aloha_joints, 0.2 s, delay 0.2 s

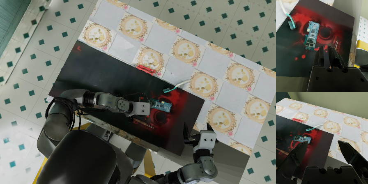R joints -7 -21 -41 -30 -16 51 81, 242 -267 150, 73 34 -60, 42 -91 -1, 82. L joints -45 30 -55 -18 -52 56 3, 189 -70 56, 12 -69 -72, -93 -34 17, 12. Camera 195 -27 840, 8 4 -100, 47 -88 0
[-0.785, 0.526, -0.967, -0.319, -0.909, 0.978, 0.049, 0.15, -0.124, -0.366, -0.711, -0.527, -0.271, 0.888, 1.407, 1.00]

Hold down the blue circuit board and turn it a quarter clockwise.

[-0.715, 0.444, -0.894, -0.157, -0.882, 0.808, 0.055, 0.10, -0.124, -0.366, -0.711, -0.527, -0.271, 0.888, 1.407, 1.00]
